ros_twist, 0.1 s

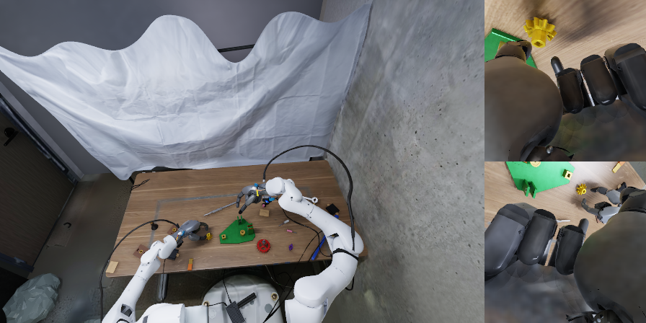R 469 -33 330, -54 34 -77, -84 -12 53, 51, tips -75 -136 221, -75 -200 222, -31 -144 124, -10 -148 122, 4 -150 111. L 482 183 56, -2 -50 -87, 100 -5 0, 31, tips -51 141 226, -50 182 227, -23 143 133, -4 147 129, 11 154 117. Camera -90 -40 1311, 67 -1 -75, -6 -100 -3

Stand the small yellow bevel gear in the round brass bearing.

right_twist: {linear: {x: 0.000, y: 0.000, z: 0.000}, angular: {x: 0.00, y: 0.00, z: 0.00}}
right_gripper: {position: 0.051}
right_thumb: {thumb_x: 0.000, thumb_y: 0.000, thumb_z: 0.000}
right_index: {index_x: 0.000, index_y: 0.000, index_z: 0.000}
right_middle: {middle_x: 0.000, middle_y: 0.000, middle_z: 0.000}
right_ring: {ring_x: 0.000, ring_y: 0.000, ring_z: 0.000}
right_little: {little_x: 0.000, little_y: 0.000, little_z: 0.000}
left_twist: {linear: {x: -0.004, y: -0.022, z: -0.026}, angular: {x: 0.00, y: 0.00, z: 0.00}}
left_gripper: {position: 0.032}
left_thumb: {thumb_x: 0.000, thumb_y: 0.000, thumb_z: 0.000}
left_index: {index_x: 0.000, index_y: 0.000, index_z: 0.000}
left_middle: {middle_x: 0.000, middle_y: 0.000, middle_z: 0.000}
left_ring: {ring_x: 0.000, ring_y: 0.000, ring_z: 0.000}
left_little: {little_x: 0.000, little_y: 0.000, little_z: 0.000}
